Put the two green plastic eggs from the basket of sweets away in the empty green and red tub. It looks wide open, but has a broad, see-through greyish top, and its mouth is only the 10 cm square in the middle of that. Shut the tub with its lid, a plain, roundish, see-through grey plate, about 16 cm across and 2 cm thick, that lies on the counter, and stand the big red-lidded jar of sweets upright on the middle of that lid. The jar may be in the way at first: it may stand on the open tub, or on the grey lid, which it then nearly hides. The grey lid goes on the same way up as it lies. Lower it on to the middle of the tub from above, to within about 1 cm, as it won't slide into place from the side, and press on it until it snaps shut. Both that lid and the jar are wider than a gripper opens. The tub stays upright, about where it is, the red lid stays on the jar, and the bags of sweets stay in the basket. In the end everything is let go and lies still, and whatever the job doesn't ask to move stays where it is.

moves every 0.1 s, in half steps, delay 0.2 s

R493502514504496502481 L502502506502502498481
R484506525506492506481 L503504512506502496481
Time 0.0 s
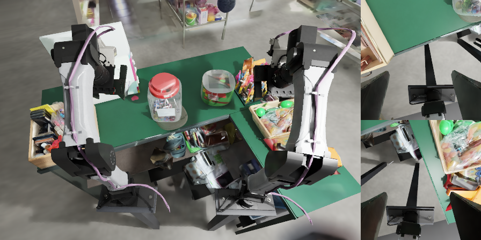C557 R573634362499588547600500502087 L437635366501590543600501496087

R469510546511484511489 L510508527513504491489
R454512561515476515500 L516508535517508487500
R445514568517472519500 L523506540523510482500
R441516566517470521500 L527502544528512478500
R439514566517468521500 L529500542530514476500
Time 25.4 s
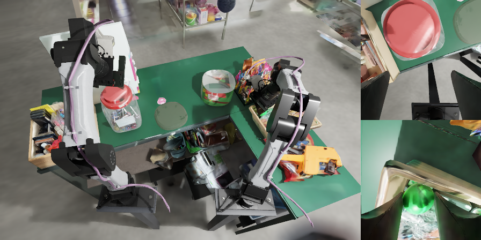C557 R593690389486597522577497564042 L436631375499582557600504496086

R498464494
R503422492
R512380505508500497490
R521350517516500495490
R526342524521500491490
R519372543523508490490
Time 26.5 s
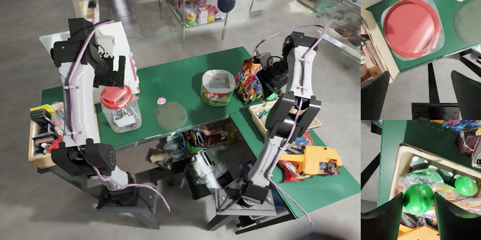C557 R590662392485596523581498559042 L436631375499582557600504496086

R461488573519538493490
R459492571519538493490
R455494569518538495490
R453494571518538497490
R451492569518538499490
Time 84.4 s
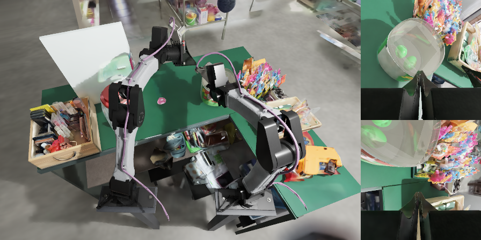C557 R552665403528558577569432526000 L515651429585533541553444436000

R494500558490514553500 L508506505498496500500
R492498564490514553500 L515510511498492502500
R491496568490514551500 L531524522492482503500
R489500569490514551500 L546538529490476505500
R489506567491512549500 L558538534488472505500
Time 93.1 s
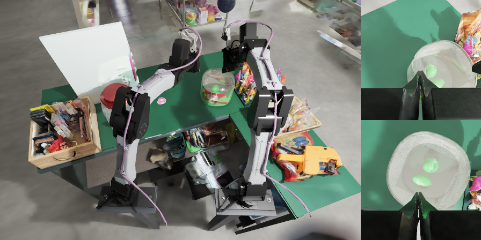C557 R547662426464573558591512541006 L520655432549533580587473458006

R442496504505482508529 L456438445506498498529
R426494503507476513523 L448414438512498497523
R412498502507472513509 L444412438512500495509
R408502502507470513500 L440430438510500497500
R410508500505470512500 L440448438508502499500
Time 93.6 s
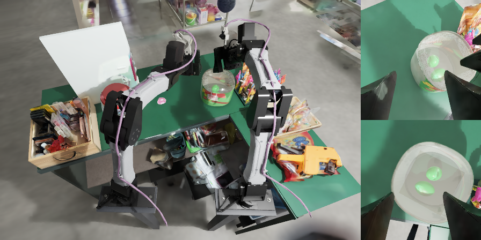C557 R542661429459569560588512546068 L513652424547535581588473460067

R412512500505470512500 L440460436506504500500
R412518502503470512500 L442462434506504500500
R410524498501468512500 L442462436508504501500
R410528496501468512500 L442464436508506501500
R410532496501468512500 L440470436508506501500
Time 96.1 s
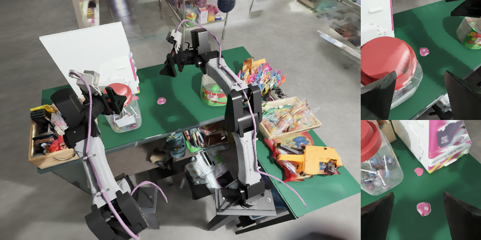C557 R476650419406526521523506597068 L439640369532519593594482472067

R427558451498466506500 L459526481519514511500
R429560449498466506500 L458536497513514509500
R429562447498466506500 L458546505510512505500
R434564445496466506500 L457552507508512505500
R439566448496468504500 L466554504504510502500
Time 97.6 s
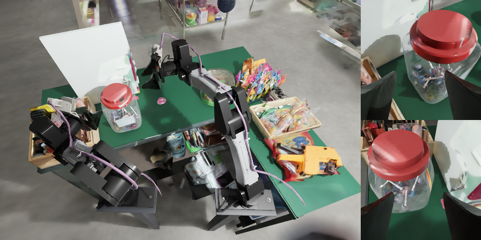C557 R456653402401513489489495599068 L412657368529506595596499471067

R479570487488492495500 L513526493498506496500
R481566487488492495500 L512520495500506498500
R481562487488492495500 L512516495500506498500
R481560487488492493500 L514510495500506498500
R481558489488492493500 L514508495498506498500
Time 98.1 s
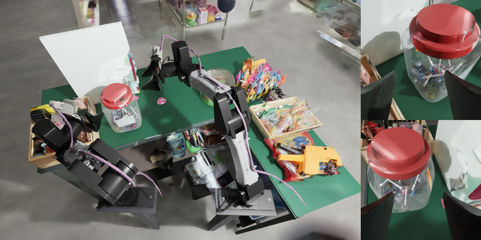C557 R456655402401513489488495599068 L412660368529506595596499471067

R481556489490492495500 L512508495500506498500
R482542493494494498500 L512506495500506500500
R488518495 L510504495500506500500
R496498498 L508504497
R500494500 L504502498
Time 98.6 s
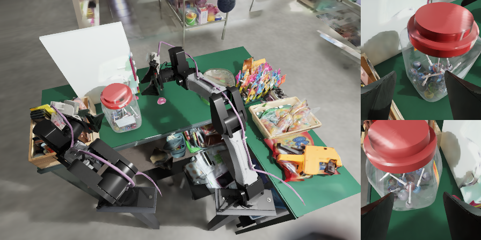C557 R454663401402515486486501599068 L413661367531506595595498469067

R500494502
R500496502
R500496502
R500496502
hold
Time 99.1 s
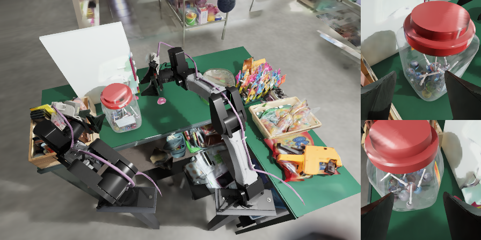C557 R454663400402515485485500599068 L414661367532506594595498468067

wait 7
R490498493 L508500507
R481500487500498498500 L515500513500504500500
R468504474500496496500 L528502524498506500500
R456506465500496496500 L538502535498508502500
R454510465500496496500 L538502537498506502500
R460512469 L532502532498502500500
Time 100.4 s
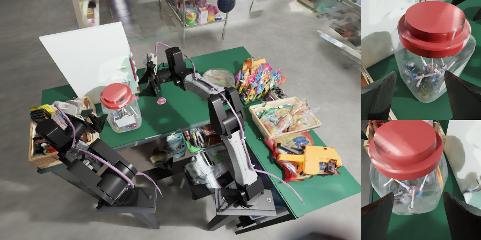C557 R450662398403514482482499598068 L417662369536506593593498464067

R475512484 L518502523
R483512491498504496500 L515502519498498500500
R486514493496504494500 L515502519496500500500
R488514493496504494500 L513500515
R489512489496502496500 L507496513
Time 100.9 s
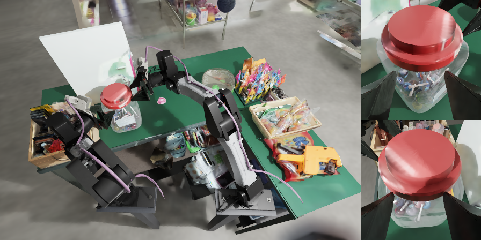C557 R444662392403515479478497598068 L423663373540508591592498460067

R487512485496498498500 L505490510502500502500
R487510481496496498500 L507490509
R487506479496496498500 L506488506504502502500
R488500477498494500500 L506486506504504504500
R488496477498494500500 L508484507504504504500
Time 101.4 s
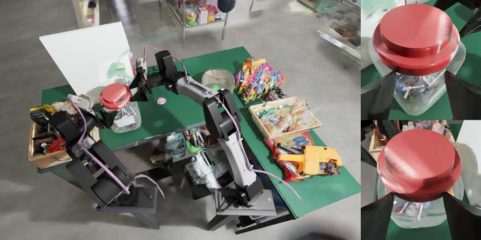C557 R443662391403516480479497598068 L425664374541509591591497460067

R488496477498494500500 L508484507504504504500
R488496477498494500500 L506484506504504504500
R488496477498494500500 L506484506506504504500
R488496477498494500500 L505484508504504502500
R488496477498494500500 L508484507
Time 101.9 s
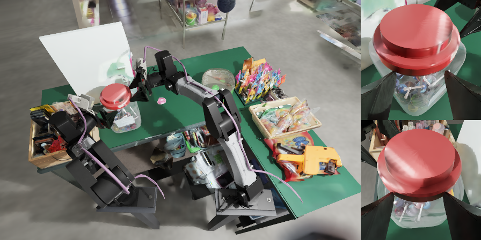C557 R443662391403516479479497598068 L425664374540509591591497460067

R489496479498494500500 L508484507504504502500
R489496479 L506484506504502502500
R491496479 L506486506
R491496479498494500500 L508486505504504502500
R493496481498494502500 L508486503504506502500
R493496481498494502500 L510486501504508502500
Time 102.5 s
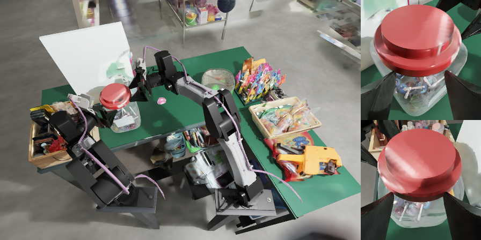C557 R442662391403516480479497598069 L424664374539509592592497461067

R492496475498492502500 L512486501504510502500
R488496469498490502500 L516486499504512502500
R488486469500488504500 L516486499504510502500
R490474471502488506500 L514484501504510502500
R488460471505488508500 L514482501504510502500
R488446469509486511500 L512480503504510502500
R488432469509486511500 L510472505504510502500
R490422469511486511500 L510466507504510502500
R490416469509486511500 L510458507504512502500
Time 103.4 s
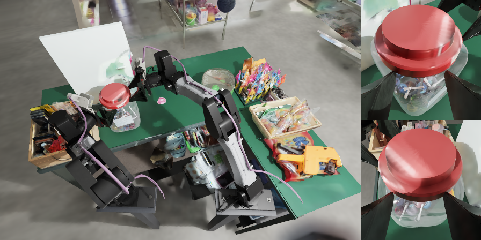C557 R442661391403516480479496598069 L424663375538509592593497462067

R492416469509486511500 L510452507506512502500
R494418470509486511500 L510448507506512504500
R494426468507486511500 L510450505506512502500
R496438466505486508500 L510456503508510505500
R496446466505486508500 L510460501508510505500
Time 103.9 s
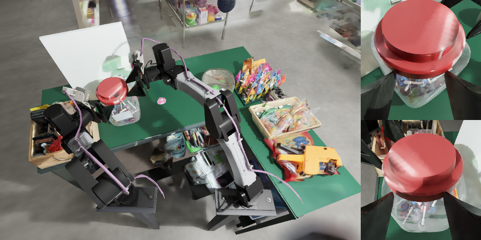C557 R441652392403515480479494598069 L422658377539510592592495462068

R496454464504486506500 L512468499506508504500
R496458464504486506500 L512472499506508504500
R496458464503486508500 L512474499506508504500
R496458466503486508500 L510474499508508505500
R496460466503486508500 L510472499508508507500
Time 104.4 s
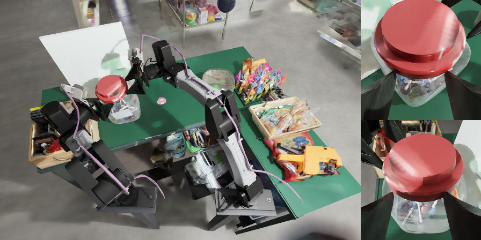C557 R441650392403515481479493598069 L422656377540510591592495461068

R496460464503486508500 L512474499508508505500
R496460464503486508500 L512476499508508505500
R496460464503486508500 L512476499506508504500
R496462464502486506500 L512478497506508504500
R496462464502486506500 L512478497506508504500
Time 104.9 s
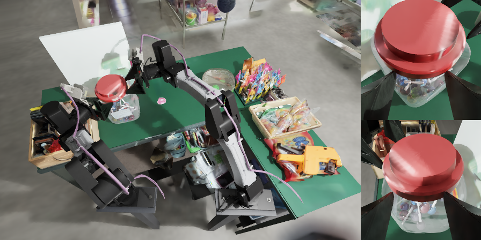C557 R441650392403515481479492598069 L422655377539509591592495461068

R496462464502486506500 L512478499506508504500
R496462464503486508500 L512478499506508504500
R512454467502488506500 L516466497508506505500
R528446470502492506500 L520454497508506507500
R548434473502496506500 L538438505508510505500
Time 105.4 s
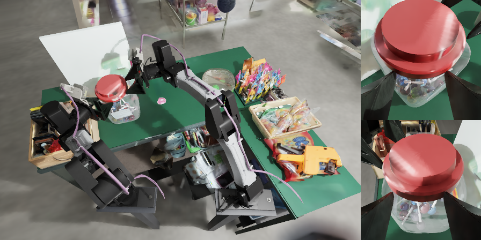C557 R441650392403515481479493598069 L422655377540509591592495461068

R566426478500500506500 L553424512508514507500
R579424485502506506500 L567420519510516507500
R585428490502508506500 L575424521510516507500
R579438491502508506500 L569434519508516505500
R579446491500508506500 L569442523506516502500
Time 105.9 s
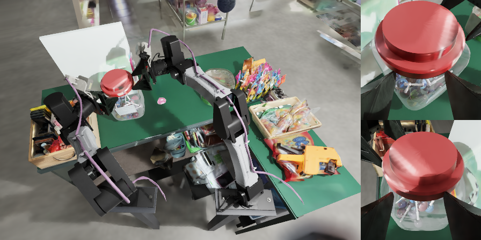C557 R451643393402515487485492599069 L431647380545509589589496455068

R583452492500510504500 L570448527504518500500
R583454492498510504500 L570452527502518498500
R583456492498510504500 L570452529502518498500
R585460490498508504500 L574456529502518498500
R583464488498508502500 L572458529502518500500
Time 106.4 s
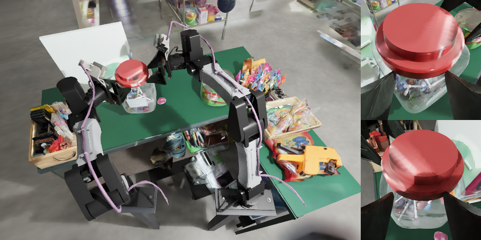C557 R466637396401514498497491600069 L445639385554509583584497446068

R585464488498508504500 L574456529504518500500
R585462486502506504500 L576454529504518500500
R583464486502504504500 L576456529504518498500
R581462486504504504500 L576458531504518498500
R581462488504506504500 L578458533504518498500
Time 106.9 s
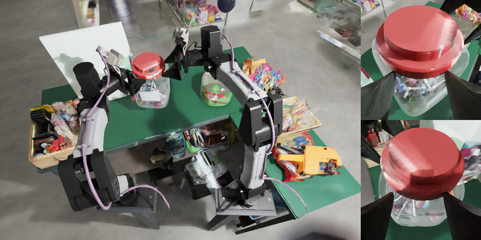C557 R483632400402515510509493599069 L460634391564510576577496436068

R577464487504506504500 L576458533504518498500
R575452487506504506500 L574458531504518498500
R573444487508504507500 L574458531504518498500
R575436487510504507500 L578460531504520498500
R577438489512506505500 L582460532504520498500
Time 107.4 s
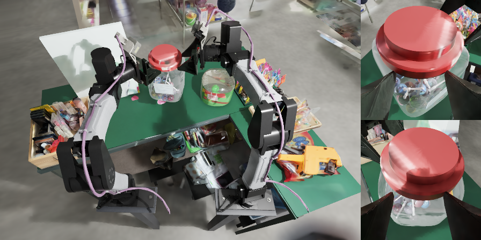C557 R498628404404515522521492597069 L475629398573509568568496427068

R575436489512506505500 L584460532504520498500
R571436487514504505500 L580460530504520498500
R571436487514504505500 L582462528504520498500
R571438487512504505500 L584464526504522498500
R569440485512504505500 L584466526504522498500
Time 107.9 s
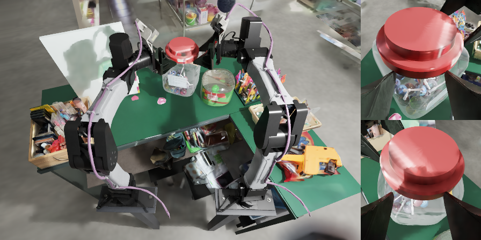C557 R514624409407515534533493594069 L490625406581510558559496419068

R569452493510506505500 L587466524504522498500
R568466501506506504500 L589468520504524498500
R566478505502504504500 L589468518506526498500
R568478507502504504500 L591470518506526498500
R568480509502504504500 L593476520506526498500
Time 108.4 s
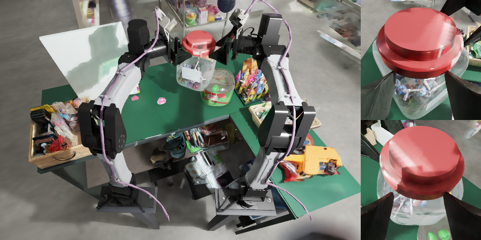C557 R530621413412515545545492589069 L506621413587510548549495413068

R564486508502504506500 L591480518506526500500
R566488509502506506500 L593484516506528500500
R564490508502506506500 L593486514508528499500
R554490506502504506500 L582488508510524499500
R542504503498502506500 L570494501508522499500
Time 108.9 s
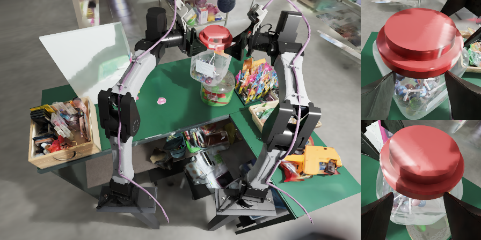C557 R545619417418515556555492583069 L521619420592511537538494408068

R532514502495500508500 L560498496508520499500
R526518502495498508500 L555498494508518499500
R520522499493498508500 L549498489506516498500
R513518491493496508500 L541506485504516500500
R507514488495496508500 L535512482504514500500
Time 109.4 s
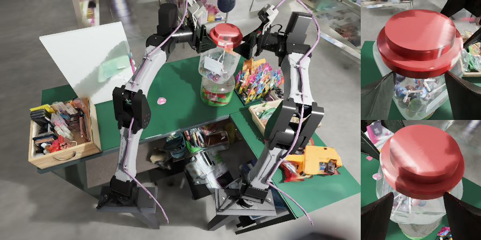C557 R554620420422515561561491579069 L530620425595510531531495405068

R503510486496494506500 L531514482504514500500
R501506482498494506500 L531518482502512500500
R501500480500494506500 L533522480502514500500
R502498478500494504500 L533530482500514502500
R500494476500494504500 L533534480498514502500
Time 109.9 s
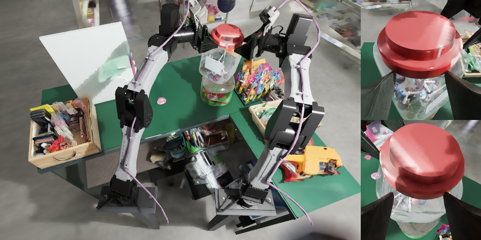C557 R556622421423515562561492578069 L531621426595509530530496405068

R500490476502494504500 L533532480498514502500
R500490476502494504500 L531530480496512502500
R500488476502494504500 L531528480496512502500
R498486476502494504500 L531526480498512502500
R498484476502494504500 L529524480498512502500
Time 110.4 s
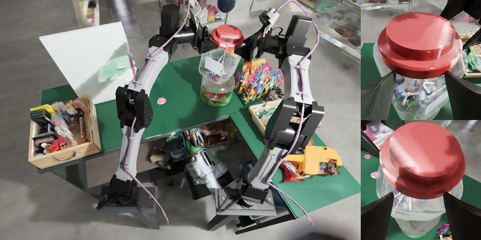C557 R556623421423515562562493578069 L532622426595509529530496405068

R498484476502494504500 L531524480498512502500
R498484476502494504500 L531526480498512502500
R498484476502494504500 L529524480498512502500
R498482474504494504500 L526498466504512500500
R496478470506494504500 L521472453510512497500
R496476468506494504500 L521470453508512499500
R494478466504492504500 L519470451508512499500
R494482466506492502500 L519470451512512497500
R494490468506492502500 L519480453512512497500
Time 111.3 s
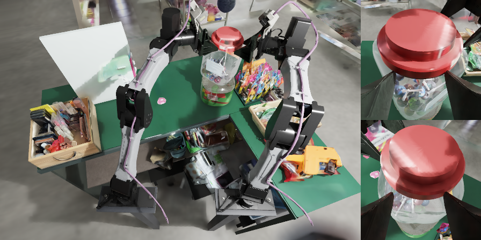C557 R556625421423515562562493578069 L532625426595510529530495405068

R494496468506492502500 L519488455510512497500
R494496470506492502500 L519492455508510499500
R494494468506492502500 L519492455508510499500
R494490470506492502500 L519484455508510499500
R496486470508492503500 L519478457510512497500
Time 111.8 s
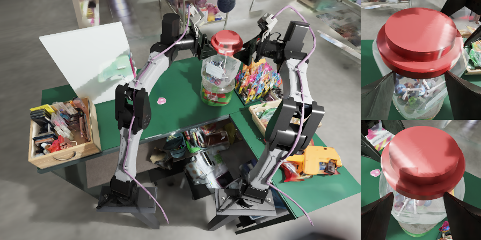C557 R556628420423516562562494578069 L532629426595509529530496405068

R496482472508492503500 L519470457510510497500
R496484472508492503500 L519470457508512499500
R498488472504494502500 L517476461506510498500
R502492474 L516480465504510498500
R504496476500496504500 L516486467504508500500
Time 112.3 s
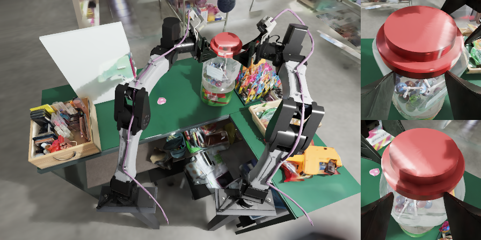C557 R556630420423515562562492578069 L532632425595508529530497405068

R506500478500498504500 L514490471502508500500
R507504478498500504500 L512496473500506500500
R509508481496500504500 L512500475
R509506481496500504500 L512500475
R509504481496500504500 L512498475
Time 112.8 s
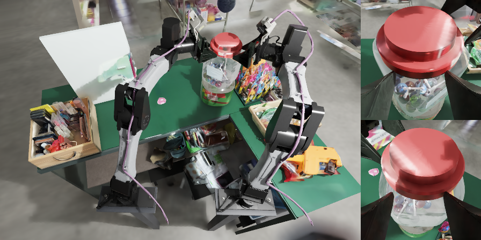C557 R556630420423515562562492578069 L532632425595508529530497405068

R509504481496500504500 L512498475
R509504481496500504500 L512498475
R509504481496500504500 L512498475
R509504481 L512496477
R509502485 L509496481
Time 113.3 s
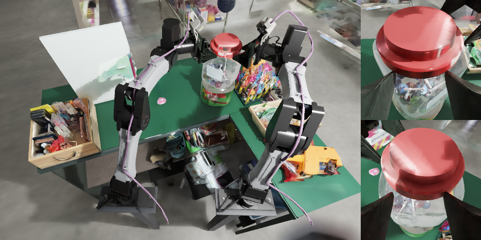C557 R556630419423515562562492578069 L532632425595508529530498405068

R507502490 L507496486
R504502494 L505496488
R502502496 L505496490
L503496492
L503496492
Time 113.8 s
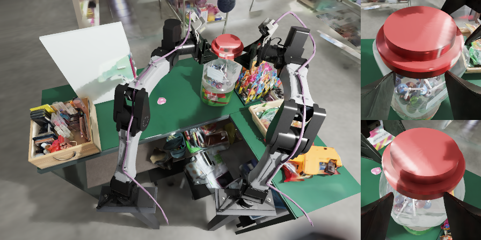C557 R557630417423514562562493578069 L533632423595508528529497404068

L500496494
L500496494
R526504506498508500518 L477498512500494500519
R549506509500516498518 L454498533500486500519
R573506517500526494511 L432500555500478500511
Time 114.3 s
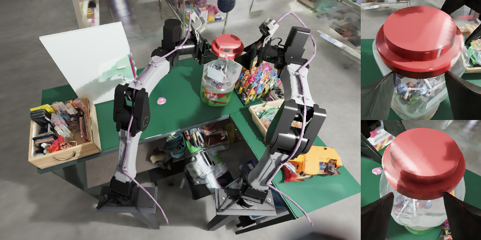C557 R557630417423514562562494579073 L533632423596508528528497404072

R577504521503528492500 L425502567502472500500
R589498518505530492500 L411500568502474500500
R591498514505528492500 L399502569500476500500
R587498512505526492500 L399504567500476500500
R579496511505524492500 L405506564500478500500
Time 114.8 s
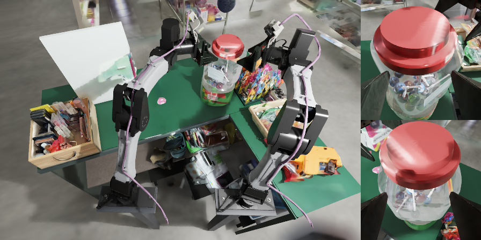C557 R562631416424514564564497577087 L531631422596508525525497403086

R570496509505522492500 L416506556500478500500
R566494509507520492500 L422506555500478500500
R562494508507518492500 L424506555500478500500
R560494508507518492500 L426508555498478502500
R553496510507518492500 L430510555498476502500
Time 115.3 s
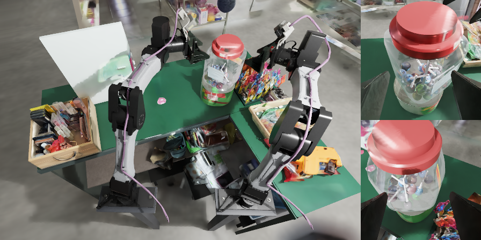C557 R570631416428514568569498573087 L523630424597507525525497403086

R553496510507518492500 L430508555500476502500
R554496508505518492500 L430506557500476500500
R556494508505518492500 L428506557500476500500
R549494509505518492500 L432506555500476500500
R545494511507516492500 L438508556500476502500
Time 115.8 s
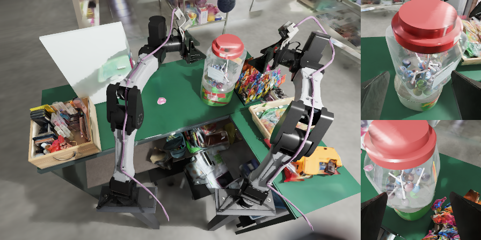C557 R573631415429513570570498571087 L520630424597507523524496403086

R541494511507516492500 L442508554500476502500
R541494511505516492500 L444508554500474502500
R541496511505516492500 L444506556502474500500
R541496511505516492500 L444506556502474500500
R537496511505514492500 L450508551500476502500
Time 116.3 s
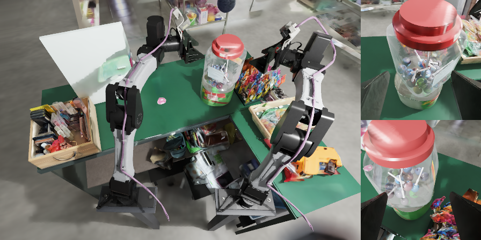C557 R574631415430513570570498571087 L519630424597507523523496403086

R525496512505512492500 L469510538498482502500
R515494509505508492500 L488508525500488502500
R510494507504504494500 L499506516500492500500
R506492504 L501512512
R502492502 L502512506
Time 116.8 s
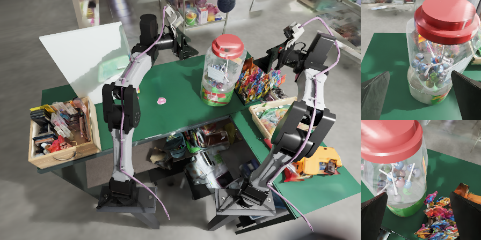C557 R579631416434514574574496567087 L512630430594507532532497405086

R502492502 L504514504
R500494502 L504514502
L504514500
L504514500
L502514500
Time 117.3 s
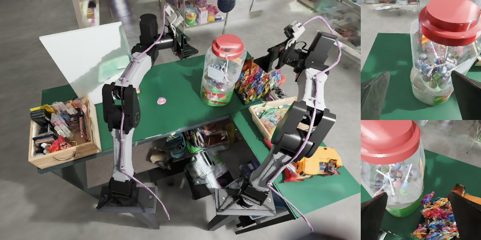C557 R579630416435514575575493566087 L512629431594506534535498406086

L502514502
L502512500
L500508498
hold
hold
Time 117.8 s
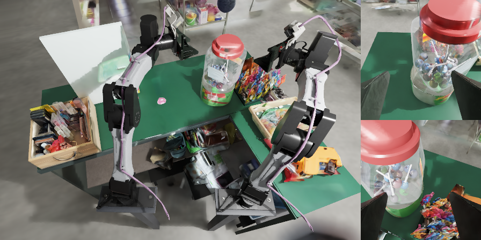C557 R579630416435514575575493566087 L512631431594507534535497406086

hold
hold
hold
hold
L500496500
L500494500
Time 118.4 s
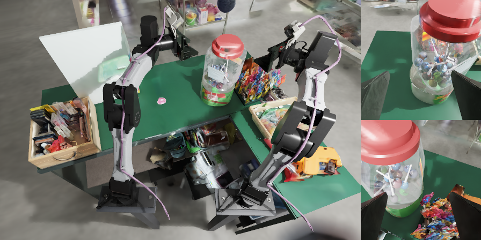C557 R579630416435514575575493566087 L512632431594507534535496406086

L500494500
L500494500
L500496500
L500494500
L500496500
